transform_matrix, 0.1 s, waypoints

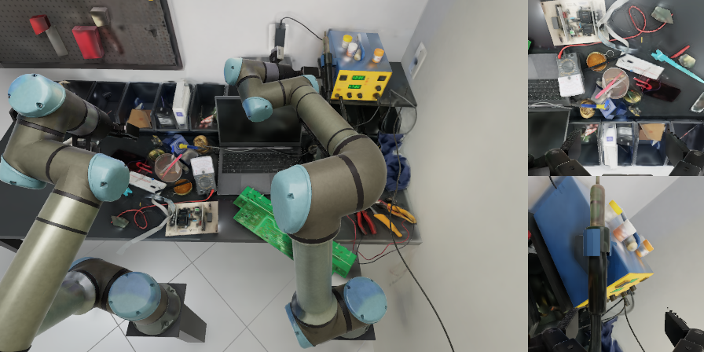R 667 -201 386, 36 -87 -35, -47 -49 74, 88. L 370 369 418, 47 1 -88, 0 100 1, 87. Camera -164 -29 1046, 55 0 -84, 1 -100 1
right matrix: 0.807 -0.470 0.357 0.667 0.100 -0.487 -0.867 -0.201 0.582 0.736 -0.346 0.386; gripper: 0.088
left matrix: -0.884 0.000 0.468 0.370 0.006 1.000 0.011 0.369 -0.468 0.013 -0.884 0.418; gripper: 0.087

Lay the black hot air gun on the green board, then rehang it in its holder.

right matrix: 0.808 -0.467 0.359 0.684 0.102 -0.489 -0.867 -0.220 0.580 0.737 -0.347 0.365
